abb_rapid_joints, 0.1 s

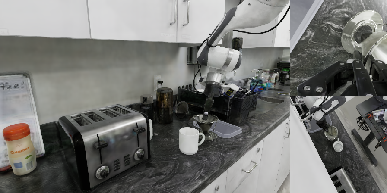R joints -13 33 -13 -105 35 117 -78, 559 -156 101, -5 47 -88, -49 76 43, 13. Camera 173 513 390, 76 -60 -24, -63 -78 -3
MoveAbsJ [-13.2,32.9,-12.7,-104.9,34.7,116.8,-77.7], vmax, fine, tool0;
g_MoveTo 12.6;

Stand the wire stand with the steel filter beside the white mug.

MoveAbsJ [-14.5,35.5,-11.4,-103.9,37.5,119.4,-81.0], vmax, fine, tool0;
g_MoveTo 0.4;
